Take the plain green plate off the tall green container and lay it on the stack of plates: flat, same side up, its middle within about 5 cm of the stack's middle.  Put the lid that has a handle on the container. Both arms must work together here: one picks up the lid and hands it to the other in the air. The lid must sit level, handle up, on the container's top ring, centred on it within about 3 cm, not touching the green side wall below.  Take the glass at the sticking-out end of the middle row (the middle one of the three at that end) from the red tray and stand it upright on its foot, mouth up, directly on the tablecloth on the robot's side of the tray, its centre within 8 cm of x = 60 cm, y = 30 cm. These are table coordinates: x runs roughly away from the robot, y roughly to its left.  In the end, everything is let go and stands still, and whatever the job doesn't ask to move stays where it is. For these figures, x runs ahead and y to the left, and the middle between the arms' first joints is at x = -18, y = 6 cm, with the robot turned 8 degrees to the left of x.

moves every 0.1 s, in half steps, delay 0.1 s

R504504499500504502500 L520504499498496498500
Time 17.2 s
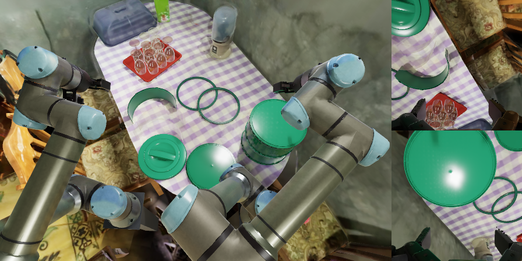C563 R583670376499588548400498502088 L404673381501589545400499504087

R507508497497510504500 L538510500496490497500
R517518493495524507500 L589522500489478492500
R524526490492534509500 L622530499485470490500
R537536484490548513500 L654536498482464487500
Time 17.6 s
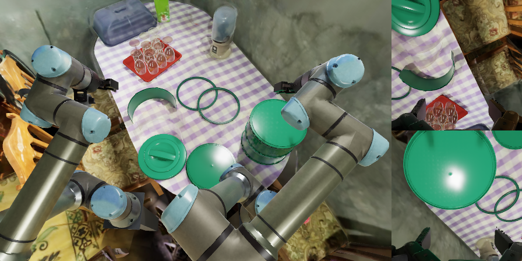C563 R585672375501588547401495511088 L414675380500591542400502495087

R541542482487554516500 L658538499483464489500
R546546481487560518500 L662538500482462487500
R546546481487560518500 L662538500482462487500
R546546479487560516500 L662538500482462487500
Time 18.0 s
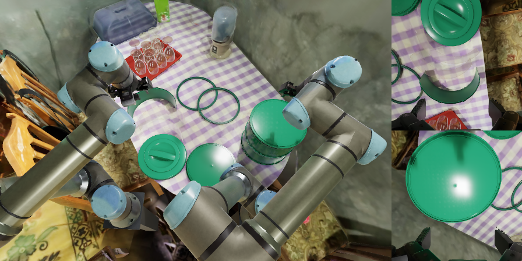C563 R593680371508592537414487549088 L446683380499596530405509468087

R546546479485560516500 L662538498482462487500
R544548481487560516500 L662538498482462487500
R544546481487562518500 L664538498482462487500
R544546479487560518500 L664538500482462487500
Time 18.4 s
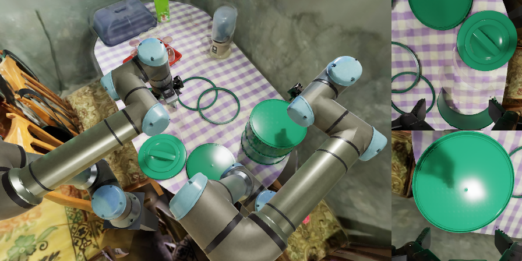C563 R600687368510596527436485575088 L472689380500598520415511448087

R544546479485560518500 L664538500482462487500
R546544479487560516500 L664538500482462487500
R544544481487562516500 L664538500482462487500
R544544481487562518500 L664538500482462487500
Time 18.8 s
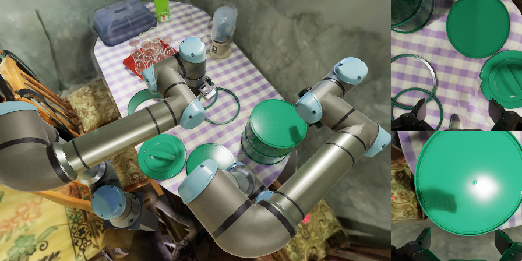C563 R608695364507598516470487595088 L502696380505599509431510429087

R542546480487560518500 L662538500482462487500
R542542480487556516500 L662538498482462487500
R539540482488554514500 L664538498482460487500
R532532487490544513500 L650534500484464487500
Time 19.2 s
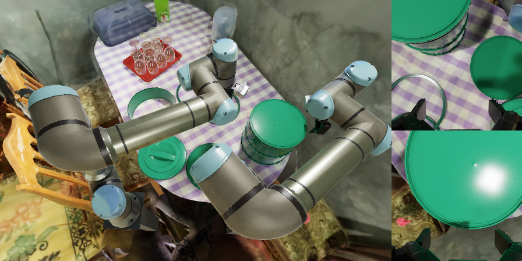C563 R616703361501600506508494599088 L531703380512599500451506413087

R528526488492536511500 L636532499485468490500
R517516493495522507500 L593522499489480492500
R511510496497516506500 L565516498493486495500
R504504499500506502500 L526506500496494497500
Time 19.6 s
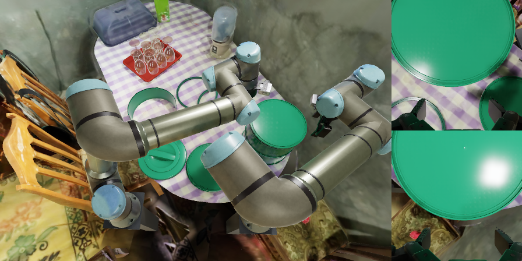C563 R620708359495600502529500596088 L554708379519598494468500405087

L514504500
L502500500
hold
hold
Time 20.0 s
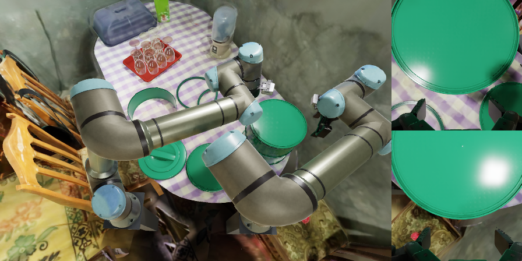C563 R621708359495600502530500595088 L556709379520598493469500405087

hold
R500508500 L500508500
R498516502 L502518500
R496538501 L504538499
R491554503 L505554497
R489552504 L507550495
R487538506 L511538496
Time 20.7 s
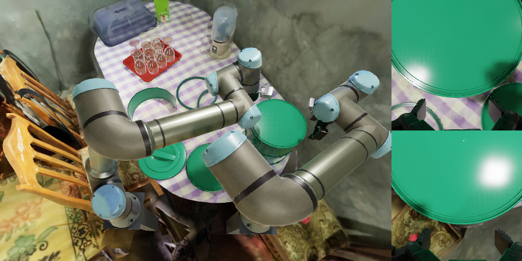C563 R620715359495600502530500595088 L556715379520598493469500405087

R487520504 L513518496
R487510504 L513510496
R489502502 L511502496
R491500503 L509500497
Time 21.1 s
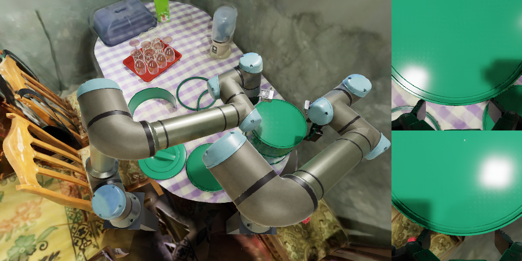C563 R618719360495600502530500595088 L558719379520598493469499405087

R494500501 L505500497
R496500501 L505500497
R496500501 L505500497
R496500501 L505500497
R496500501 L505500497
R496500501 L505500497
R496500501 L505498497
R496500501 L505498497
R496496501 L505494497
R496490501 L505488497
R496474501 L505472497
R496462501 L503460496
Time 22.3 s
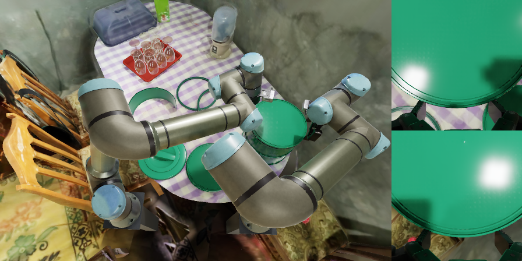C563 R617718360495600502530500595088 L558718379519598493470499405087

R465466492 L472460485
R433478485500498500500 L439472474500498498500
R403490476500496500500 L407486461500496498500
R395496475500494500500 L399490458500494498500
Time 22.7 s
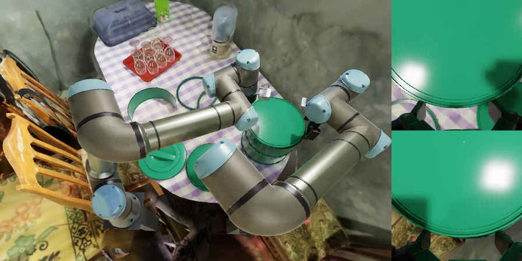C563 R610713358495600502530500595088 L551713376519598493470499404087

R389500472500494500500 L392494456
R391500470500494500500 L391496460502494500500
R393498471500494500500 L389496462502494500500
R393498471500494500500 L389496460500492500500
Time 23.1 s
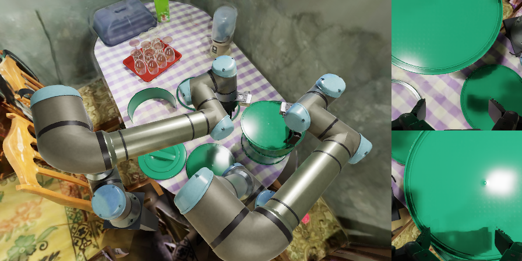C563 R591712353495600502526500597088 L532712368520598494474500404087

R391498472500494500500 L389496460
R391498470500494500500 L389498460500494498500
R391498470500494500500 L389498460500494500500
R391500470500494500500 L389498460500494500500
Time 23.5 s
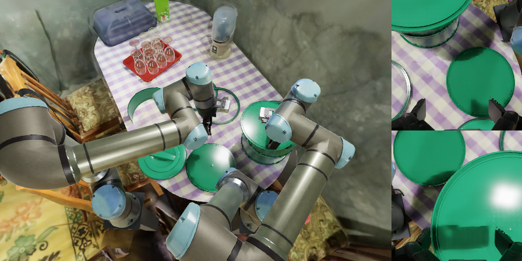C563 R571712348495600502522499597088 L512712361520598495477500403087

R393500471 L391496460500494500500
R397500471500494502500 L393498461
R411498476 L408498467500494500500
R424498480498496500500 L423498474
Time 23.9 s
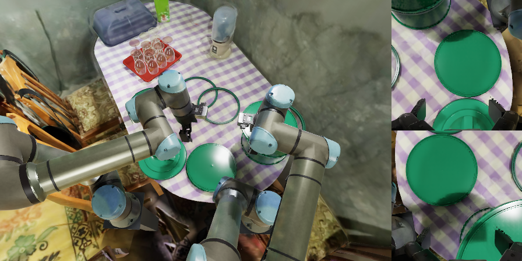C563 R550712342495600501518500598088 L490712353520598496481500402087

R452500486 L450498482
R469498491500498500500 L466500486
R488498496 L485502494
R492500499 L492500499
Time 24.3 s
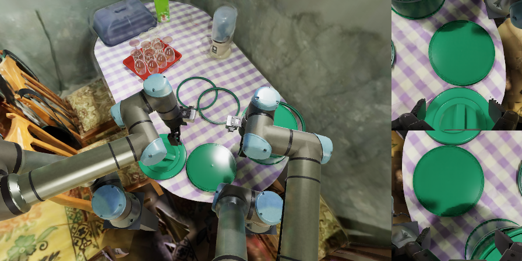C563 R544711340495600501518500598088 L484711350520598496482499402087

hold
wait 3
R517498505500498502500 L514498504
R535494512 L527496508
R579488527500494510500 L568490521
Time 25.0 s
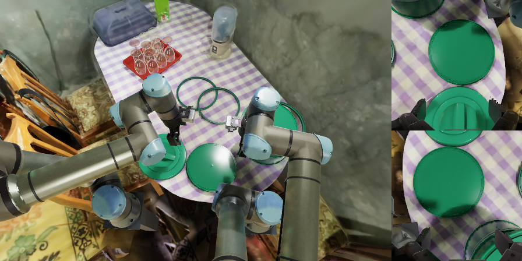C563 R545711340494600501517500599088 L484711351520598496482499402087

R607482539502492514500 L595484529
R636482548503490517500 L624482538502498500500
R638482550504490515500 L627484541
R642486549502492512500 L633490542500496500500
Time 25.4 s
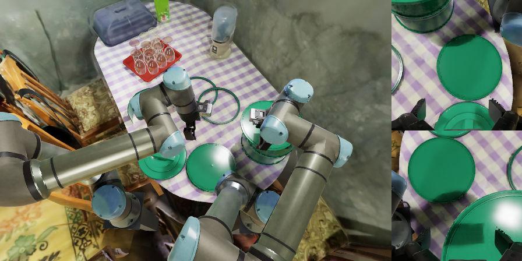C563 R564709347486599502512500599088 L501709356520598496483500402087

R644490551500494510500 L633494542500494498500
R644498549501498506500 L633500542500492498500
R646502552 L633502542500490500500
R630504545 L616506537500492500500
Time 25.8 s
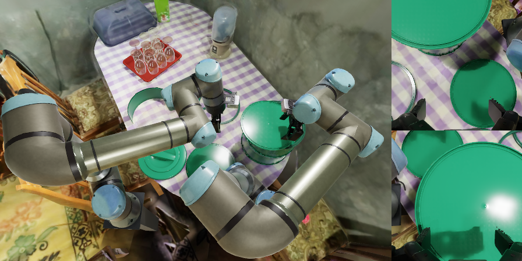C563 R590708356480598502509500600088 L525708364521598497486500401087

R619504541 L600508530500492500500
R583504527 L568506521
R558502519 L548504516500496500500
R523500508 L519502505
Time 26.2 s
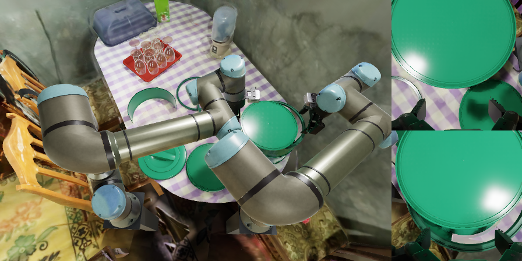C563 R609709363479598502509500600088 L542709369521598498491500400087

R512498504 L508502501
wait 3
R500506500 L502506500
R500512500 L502512500
R494530499 L504530499
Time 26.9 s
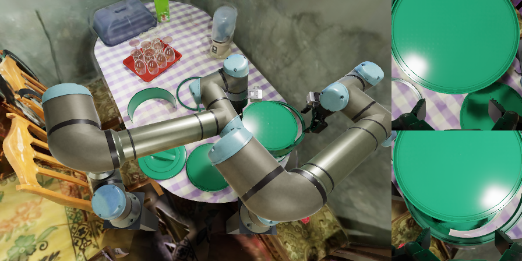C563 R611709364480598502509500600088 L544709370521598498491500400087

R492542501 L504544499
R488550500 L508550499
R490544500 L508544499
R488532500 L510532500
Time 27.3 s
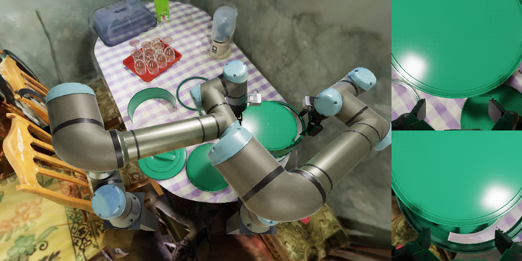C563 R610716364480598502509500600088 L545716370521598498491500400087

R488520502 L510522500
R486510502 L512510500
R486504502 L512504498
R490502500 L510500500
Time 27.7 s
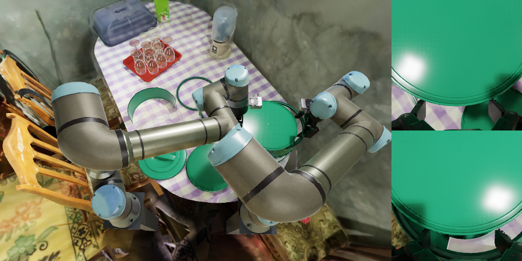C563 R608719364480598502509500600088 L546720370521598498491500400087

R492502501 L508500499
R492502501 L507500497
R492502501 L507500497
R492502501 L507500497
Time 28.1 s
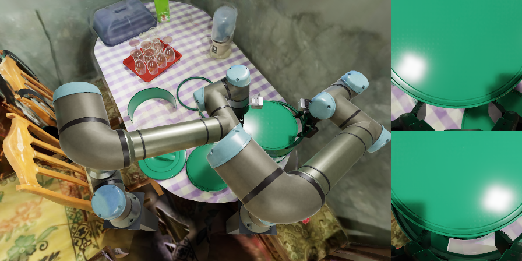C563 R608719364481598502509500600088 L547720370520598498492500400088

R492502501 L507500497
R492502501 L507500497
R492502501 L507498497
R492502501 L507498497
R492502501 L507498497
R492502501500498502500 L507500497
R492502501 L507500497
R492502501 L507498497
R492502501 L507498497
R492502501 L507498497
R492502501 L507498497
R492502501 L507498497
R492502501 L507498497
R492502501 L507498497
R492502501 L507498497
R494502501499496504500 L507498497
R494502501 L507498497
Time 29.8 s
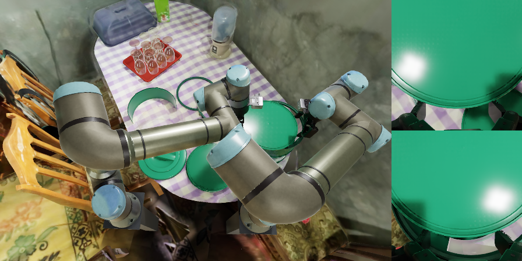C563 R608719364481598502508500600088 L547720370520598498492500400088

R494502501 L507498497
R494502501 L505500497
R494502501 L505500497
R494502501 L507500497
R494502501 L507498497
R494502501 L505498497
R494502501 L505498497
R494502501 L505498497
R494500501 L507496497
R492496501 L507494497
R492488501 L507484497
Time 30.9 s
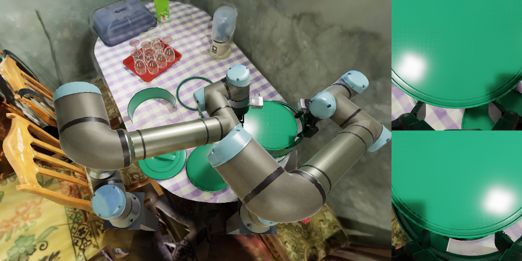C563 R608719364480598501507500600088 L547719370520598498492500400088

R492480501 L507478497
R482480497 L497474493
R471482493 L487474490
R453490488 L468482485
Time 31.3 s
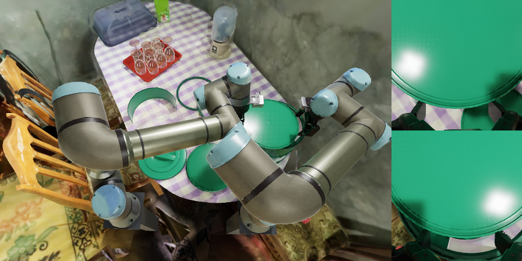C563 R607716364480598501507500600088 L546717370520598498492500400088

R442498485 L456490481
R432502483 L447496479
R434502483 L449494480
R434500483 L449494480
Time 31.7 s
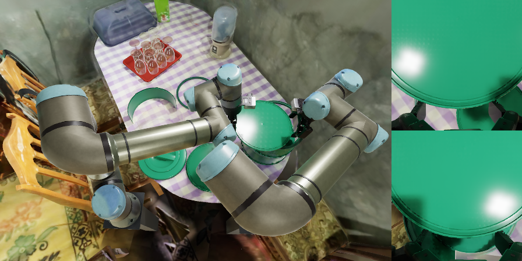C563 R598715361480598501506500600088 L537716367520598498492500400088

R434502483 L449494480
R434502483 L449496480
R434502483 L449496480
R434502481 L449496480
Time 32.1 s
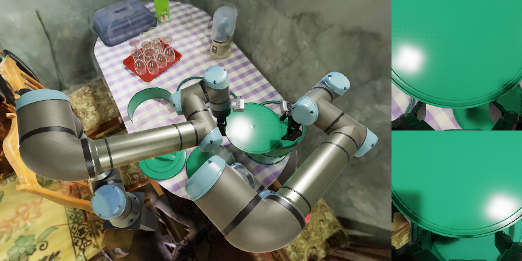C563 R588715358480598501506500600088 L527716363520598498492500400088

R434502483 L449494480
R434502483 L449494480
R434502483 L447496479
R432502481 L447496477
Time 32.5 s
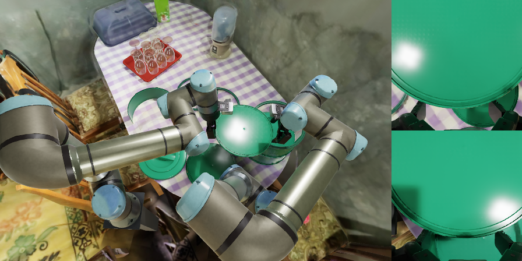C563 R577714355480598501506500600088 L516715360520598498492500400088

R434502481 L447496477
R434500481 L447496479
R434502483 L449496480
R434502483 L449496480
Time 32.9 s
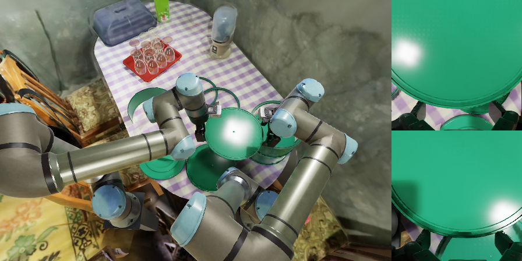C563 R566714351480598501506500600088 L506715357520598498492500400088

R434502483 L447496479
R434500481 L447496479
R434500481 L447498479
R434502481 L449498480
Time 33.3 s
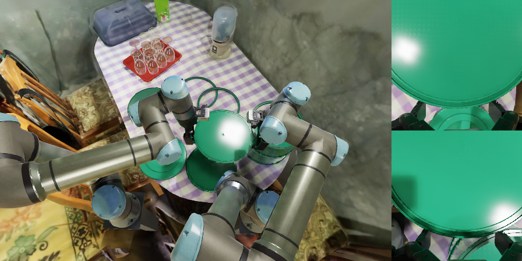C563 R556714348480598501506500600088 L495715354520598498492500400088

R434502483 L447498479
R438502484 L451496480
R442500485 L455496481
R452500486 L464496484
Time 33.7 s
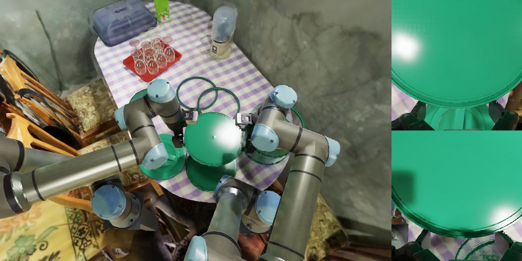C563 R546714345480598501506500600088 L485715350520598499492500400088

R459500489 L472496487
R471502493 L483496491
R478502497 L491498492
R486502498 L499498494
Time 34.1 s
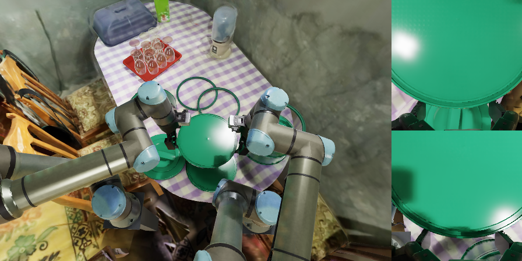C563 R540714343480598501506500600088 L479715349520598498492500400088

R490500498 L503498496
R494500499 L505496497
R494500501 L505498497
R494500501 L505498497
R494500501 L504498499
R494500501 L506496499
R494500501 L506496499
R494500501 L507496497
R494500501 L507498497
R494506499 L507504497
R494512499 L506508499
R494530499 L506524499
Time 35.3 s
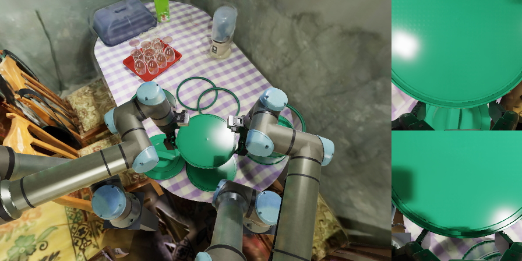C563 R539715343480598501506500600088 L479715348520598498492500400088

R494542499 L506538499
R494560499 L507558497
R496570497 L509568497
R496580497 L509576495
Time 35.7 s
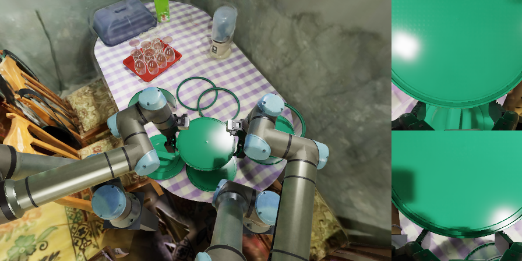C563 R539723343480598501507500600088 L479723348520598498492500400088

R496582497 L509578495
R494582499 L507578497
R496582499 L509578497
R496584497 L509578497
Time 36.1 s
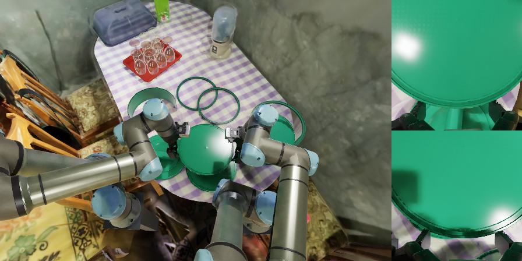C563 R540737343480598501507500600088 L479738348520598498492500400088

R497582495 L509578495
R501576492 L511570492
R504568488 L516564486
R513556482 L524550479
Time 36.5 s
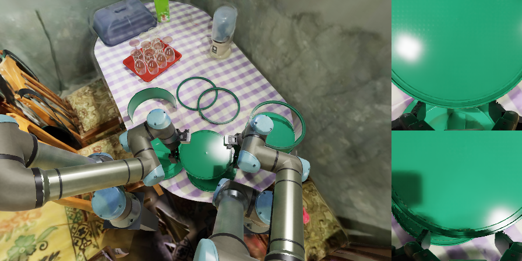C563 R540752342480598501506500600088 L480752347520598498492500400088

R516548476 L528544474
R521540471 L533536471
R523538469 L533536471
R521534473 L531530473
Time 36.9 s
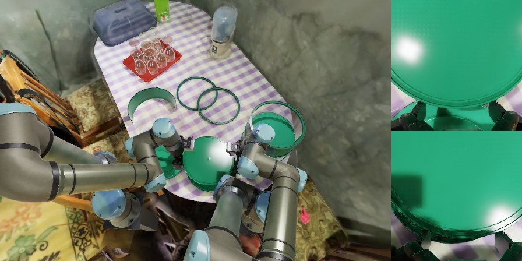C563 R544760338480598501506500600088 L484761343520598498492500400088

R516532476 L526528476
R506526485 L517522484
R502522490 L511518492
R498514498 L509510497
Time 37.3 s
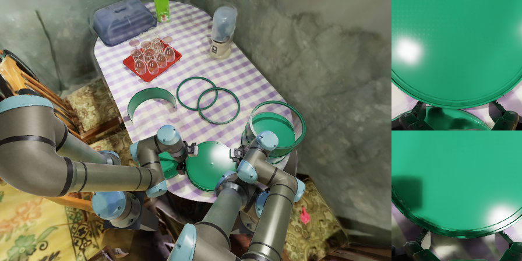C563 R548765334480598501506500600088 L487766339520598498492500400088

R498510498 L509506497
R496506497 L507502497
R496504497 L505500497
R494502499 L505498497
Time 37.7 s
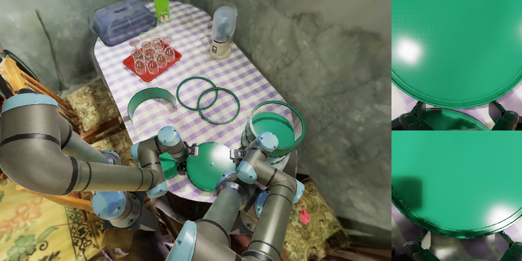C563 R548767334480598501506500600088 L487767339520598498492500400088

R496502499 L504498499
R494502499 L504498499
R496502499 L504498499
R494502499 L504498499
R494502499 L504498499
R498502498 L500498500
R502502498 L494498499
R509486497 L488486500
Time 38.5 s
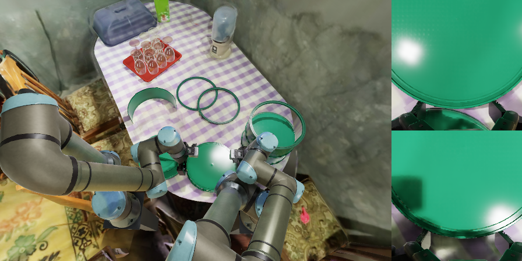C563 R548767334479598501506500600088 L487767339521598498491500400087

R511468498 L480476501
R508430501 L479448503500490502500
R500404502 L481428505498482502500
R486376512 L472432512495444507500
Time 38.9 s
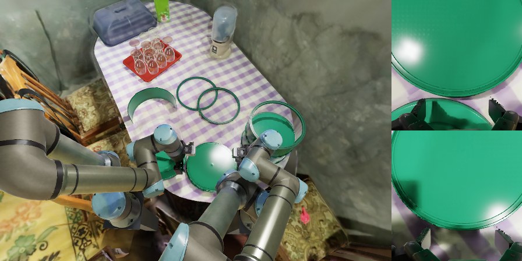C563 R549759334479598501506500600088 L484762339520598498494500400087

R475366518 L461454516492416511500
R466358525 L450474518490390515500
R465356527 L450476518488388514500
R470364536499500504500 L448480520486384514500
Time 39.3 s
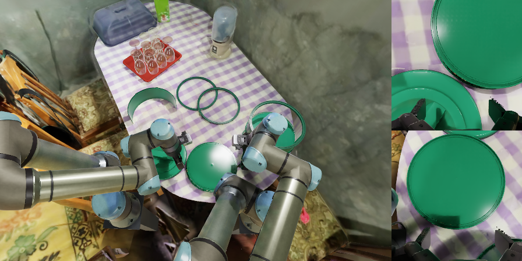C563 R545734337479598501506500600088 L477753342513599502545496411087

R476368547501502506500 L448480520486384512500
R490382565502504514500 L448484518486384510500
R499388581503508519500 L448486518485384508500
R514402602502510527500 L450488518481382503500
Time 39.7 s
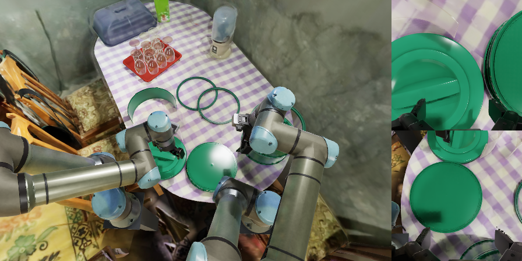C563 R542711347474597503508499600088 L467750345505600499594495465087

R520410613503510531500 L450490518482384499500
R525424609503510531500 L450494518481384495500
R523432599503510529500 L450496518483384493500
R515452569501508518500 L450498518483382489500
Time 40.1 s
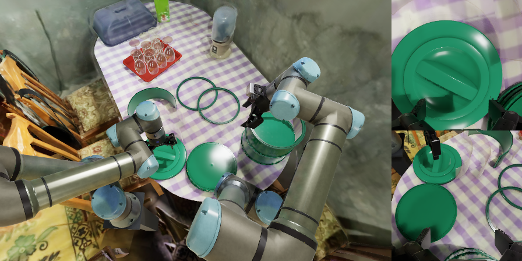C563 R545695366457590507514499599088 L458748348509599492592495538087

R511468546500504512500 L450500518483384489500
R503488519 L457500517483396489500
R501494508 L461500516485408492500
L474500510491438494500
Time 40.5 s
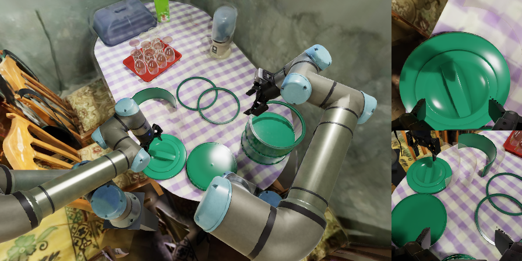C563 R547689374451587508517500599088 L450748352521597492545498589087

L481500507495458495500
L493500503498484498500
L496500501500492498500
hold
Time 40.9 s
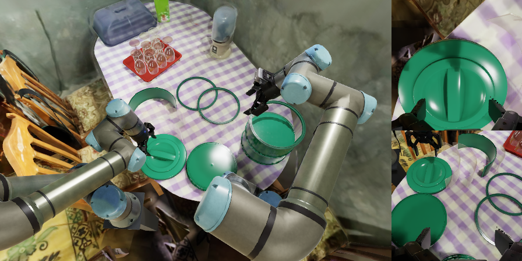C563 R547689374451587508517500599088 L447748353525597494522500597087

hold
hold
hold
L502510498500500500494
L505520497500500500494
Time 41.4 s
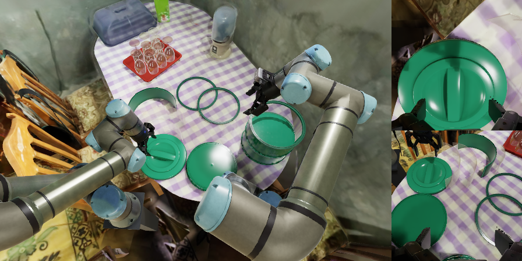C563 R547689374451587508517500599088 L447748353526597495522499598087

L513546494500498500477
L517564495500498500482
L519574493498498502472
L517568493498498502487
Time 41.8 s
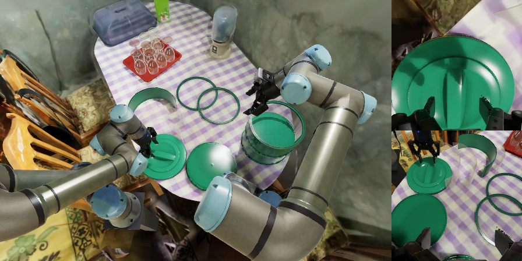C563 R547689374451587508517500599088 L449757352526597495521499598064

L515550494500498500490
L511538496
L506522499
L504518499
